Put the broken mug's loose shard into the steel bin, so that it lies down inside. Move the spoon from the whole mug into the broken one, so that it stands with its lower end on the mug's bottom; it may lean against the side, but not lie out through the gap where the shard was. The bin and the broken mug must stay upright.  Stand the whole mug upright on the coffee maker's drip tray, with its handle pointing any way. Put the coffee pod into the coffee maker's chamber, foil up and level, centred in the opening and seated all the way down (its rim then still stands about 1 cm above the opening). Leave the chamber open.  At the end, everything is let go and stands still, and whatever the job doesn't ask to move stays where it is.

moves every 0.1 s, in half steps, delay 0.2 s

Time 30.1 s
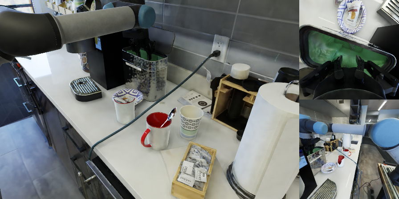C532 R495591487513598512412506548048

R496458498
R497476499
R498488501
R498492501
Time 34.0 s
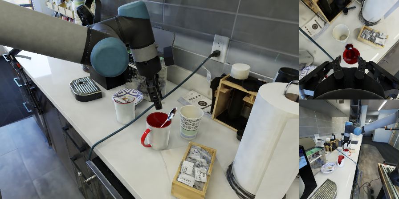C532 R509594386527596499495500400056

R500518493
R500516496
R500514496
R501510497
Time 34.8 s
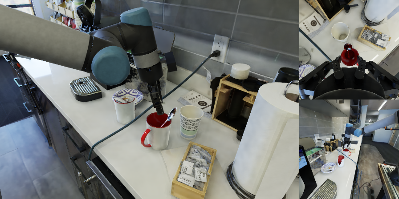C532 R510597385525597500500500400056

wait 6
R516506502500496500500
R531512504502492499500
R549526506502488499500
R565536508500486500500
R564540506500488500494
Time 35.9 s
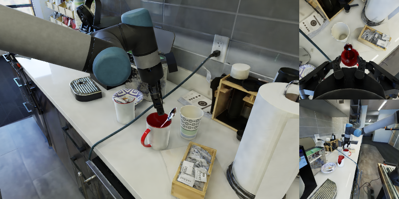C532 R511598385525597500501500400056

R558540505500492500494
R543530503500496500494
R529520500
R519512500500498500460
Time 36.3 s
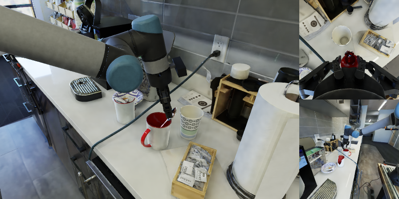C532 R517602386525597502506500400053

R512508500500500500460
R509504499500500500460
R506502498
R503502498500500500466
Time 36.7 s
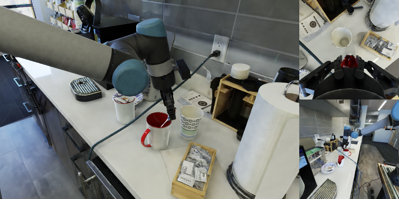C532 R520604386525597502506500400042

R502502499500500500466
R499502498500500500466
hold
hold
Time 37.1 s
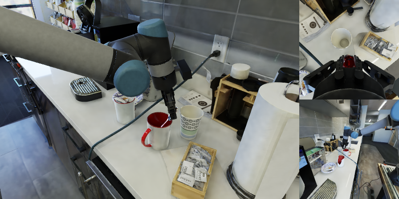C532 R521604386526597502506500400034

hold
R496502500
R496502500
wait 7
R496478500
R496456500
R497408499
R498364501
R499330503
R498312504
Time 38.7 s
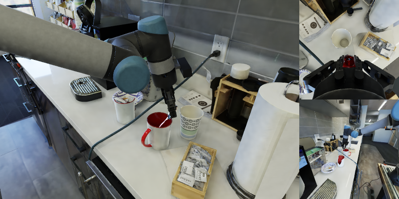C532 R520601386525597502506500400034

R484330513501510497490
R469356522500518496490
R432396549497546492490
R400430574496572491490
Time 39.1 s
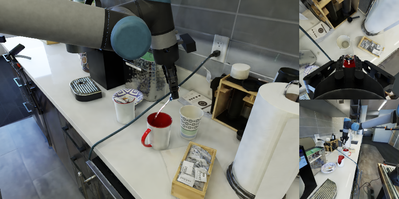C532 R520582386525597501505500400034

R366454599497596488490
R344470616496612486490
R335480621495618484490
R334488622495618484490
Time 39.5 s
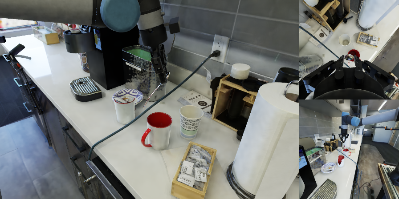C532 R510573394527596493479499402034

R361504602495600484490
R387520583495580489490
R423560557496552491490
R450596537498530494490
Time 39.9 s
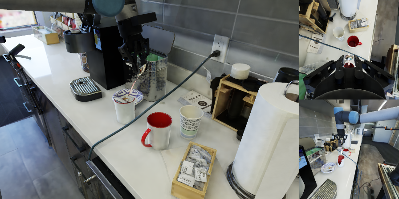C532 R491572407525594478436499423034

R471622521498516497490
R483638511499508498490
R490628507
R493612504
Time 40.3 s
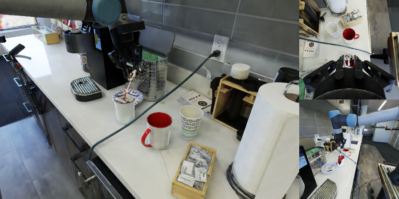C532 R485582413523593473424500435034

R495594503
R495578503
R497554502
R497534502
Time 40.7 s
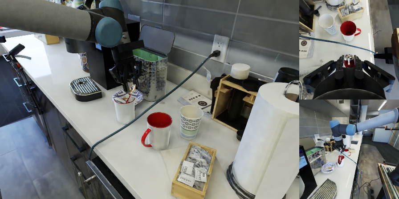C532 R484596413523593472423500436034

R497520502
R497510502
R498504504
R498502504
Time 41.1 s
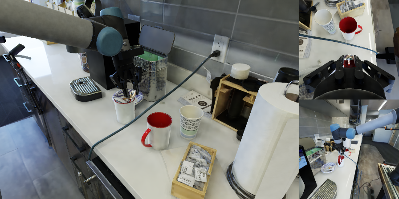C532 R484602413523593472423500436034

hold
hold
hold
hold
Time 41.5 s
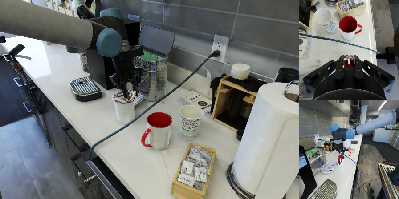C532 R484602413523593472423500436034

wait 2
R500498500500500500518
R500498500500500500518
R500498500500500500518
R500498500500500500518
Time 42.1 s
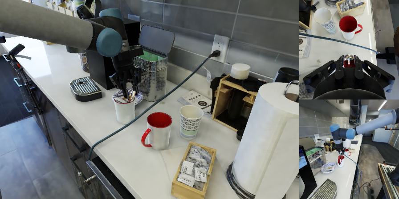C532 R483602413523593472423500436034

R500498500500500500513
hold
hold
hold
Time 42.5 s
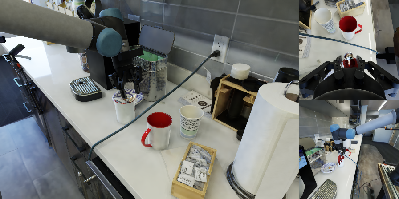C532 R483602413523593472423500436052

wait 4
R496478505
R490456511
R486440504502496499500
R484430498501492497500
R486438475500470496500
R489448454497450492500
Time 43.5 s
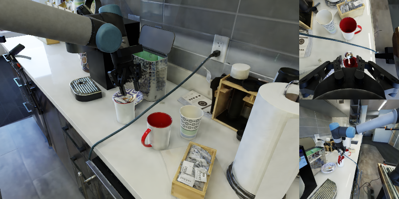C532 R483598414523593472424500436052

R495466415495420489500
R498480380494398487500
R503496355492380484500
R506506341491370482500
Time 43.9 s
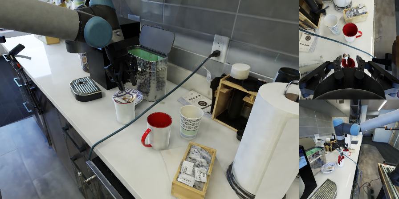C532 R481592409530593477437501422052

R514520341494368473500
R517532343499366465500
R526548349505364456494
R531558353511362450494
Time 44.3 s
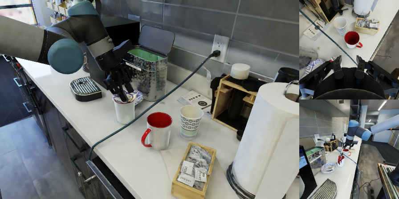C532 R483592392543590494482502402052

R533564371513366446491
R534566387516372447491
R532564413513396454500
R530562435511420462500
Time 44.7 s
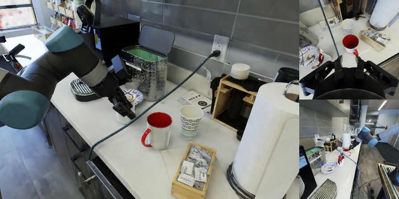C532 R486598377552583522532505406046

R530560462507450474500
R528562484505472485500
R520548494502486492500
R513536499502494496500
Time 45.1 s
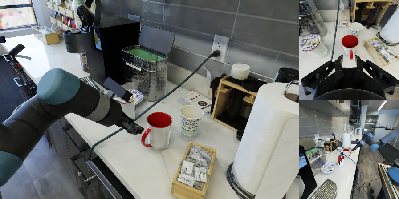C532 R491605369552572545565501424043

R506522498
R502514499
R499510498
R498508497
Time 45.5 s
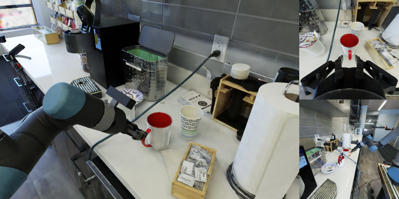C532 R493609369552571548568500427043

R498506497
R498504497
hold
hold
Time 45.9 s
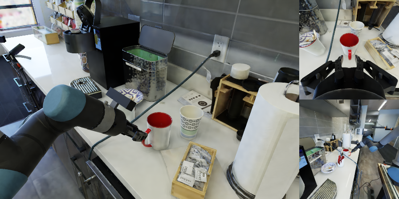C532 R493610369552570548568500427043

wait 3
R513510508500496500500
R524522515500494500500
R530532521500494500491
R534536526500494500491
R526528521499496498491
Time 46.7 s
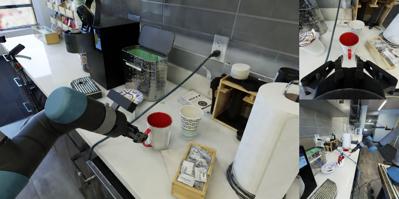C532 R493612369551571549568501427043

R518518517
R512508511499498498466
R507502507500500500466
R505500504500500500466
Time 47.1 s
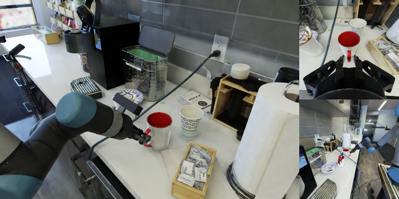C532 R496616371550571550570500428034

R504498502
R501498502500500500482
R501498502500500500486
R500498500500500500486
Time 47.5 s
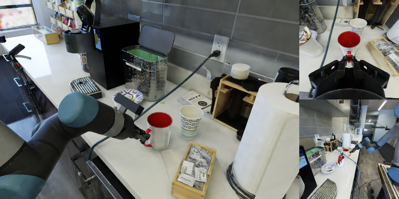C532 R497616372550571550570500428014

R500498500500500500486
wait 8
R498478497
R496458493
R482424483
R469398475
R437382458
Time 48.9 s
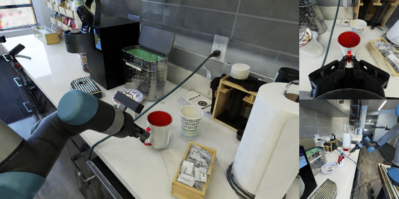C532 R497614372550571550570500428014

R406376444
R370384446
R344394454
R329418497500496500490
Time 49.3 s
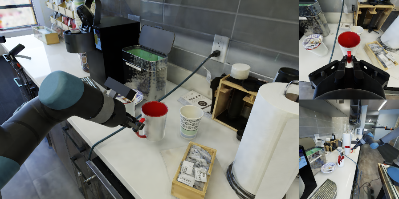C532 R491600367550571550570500429014

R321440537500492500490
R328468583500490500490
R334488615500488500490
R342500638500488500490
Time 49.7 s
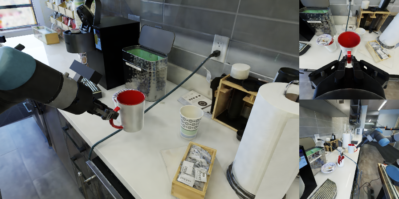C532 R471588366550571550571500429014

R345508651501488502490
R349510657501488502490
R352512661501486502490
R361514669500486500490
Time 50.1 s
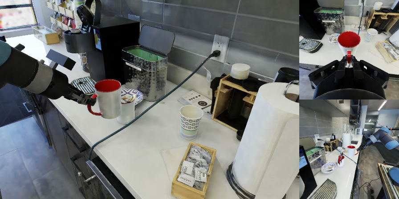C532 R452587381547571553574500433014

R370516675500486500490
R387520686500482500490
R402522695500476500490
R425524689500474500490
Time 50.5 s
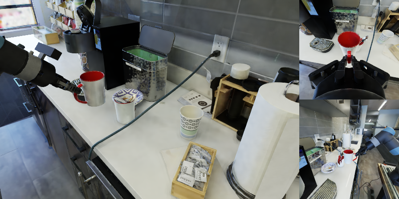C532 R435588401544571555578500438014

R442524683500472500490
R459522650500478500490
R473518620500482500490
R485514579500488500490
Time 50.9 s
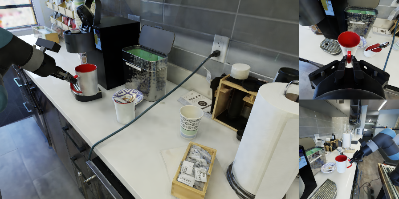C532 R426591423538571559584500446014

R491510549500494500490
R496506527
R500504514
R500502507
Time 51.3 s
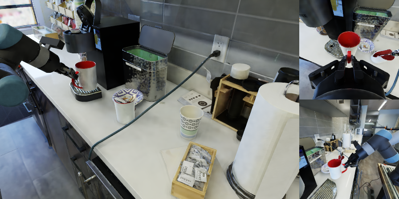C532 R423593435534571561587500451014

R500502504
hold
hold
hold
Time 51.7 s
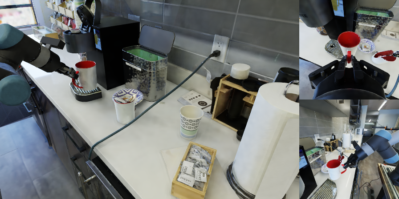C532 R423593436534571561587500451014

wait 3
R490504518
R479510537
R458520575
R439530609
R428536628
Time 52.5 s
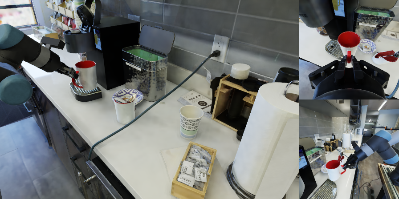C532 R422593438534571561587500451014

R422540637
R432546616
R445550591
R463550560
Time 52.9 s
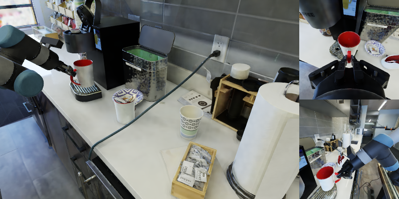C532 R414597452534571561587500451014

R477548534
R488534518
R494522509
R498512504
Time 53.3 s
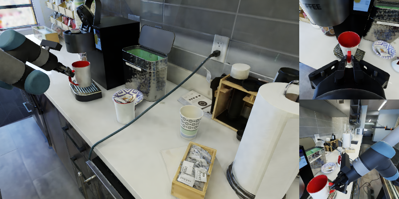C532 R409603460534571561587500451014

R498508501
R498504501
hold
hold
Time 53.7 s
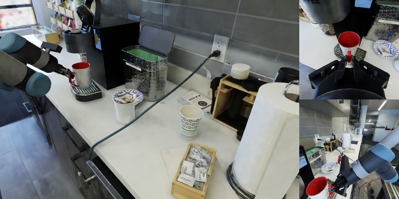C532 R409605461534571562587500451014

hold
R500502500500498500524
R500502500500498500524
R500502500500498500524
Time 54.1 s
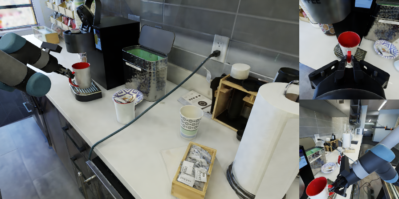C532 R408605461534571562587500451014

R501502497500500500524
R501502497500500500514
R502502496
hold
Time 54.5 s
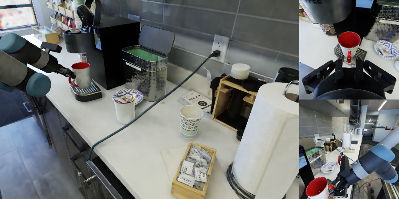C532 R408605462534571562588500452038

hold
hold
hold
hold
hold
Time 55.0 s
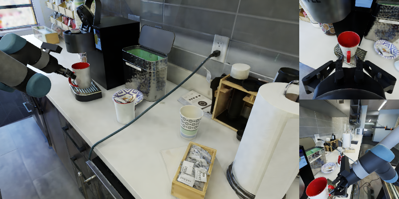C532 R408605461534571562588500452038

R491488487
R484476472
R473458448
R465442427
R465442427
R466448434
R477462453
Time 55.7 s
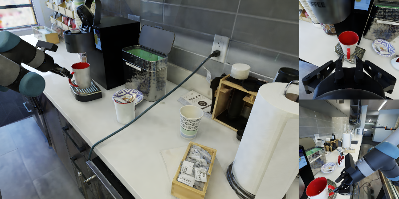C532 R406601456534571562588500452038

R485476469
R492486484
R495492492
R498496497
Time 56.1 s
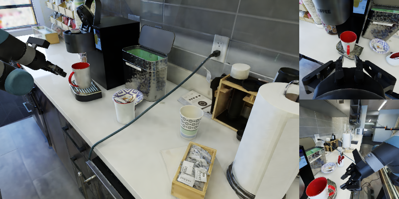C532 R403597450534571562588500452038

R499496498
hold
hold
hold
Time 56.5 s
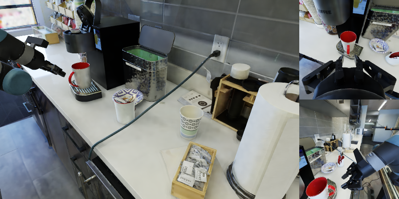C532 R402596449534571562588500452038

hold
hold
hold
hold
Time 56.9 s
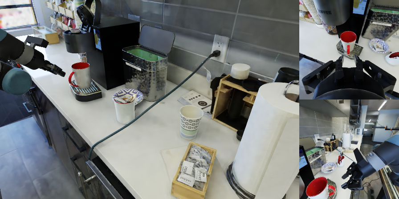C532 R402596449534571562588500452038

hold
hold
hold
hold
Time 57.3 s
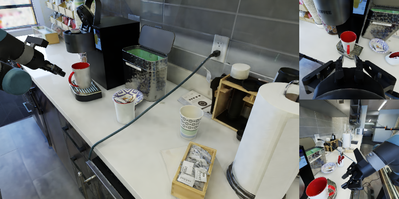C532 R402596449534571562588500452038

hold
hold
hold
hold
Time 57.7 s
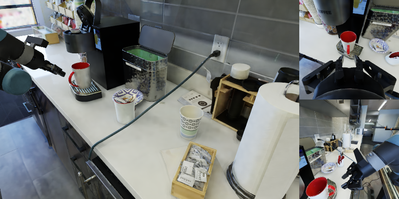C532 R402596449534571562588500452038

done
